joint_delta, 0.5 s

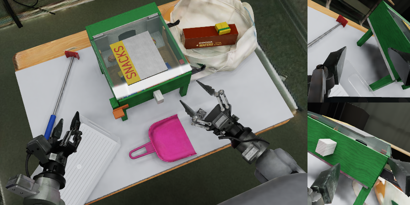R joints -99 64 30 114 -11 20 0, 417 -185 155, 92 39 0, 33 -80 51, 71. L joints 83 -71 -31 -123 -52 29 0, 469 151 153, 86 -41 -30, -18 -80 58, 61. Camera 107 48 979, 36 -14 -92, -37 -93 0

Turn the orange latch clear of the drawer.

R537468497429369611532489 L571509508478350486508483
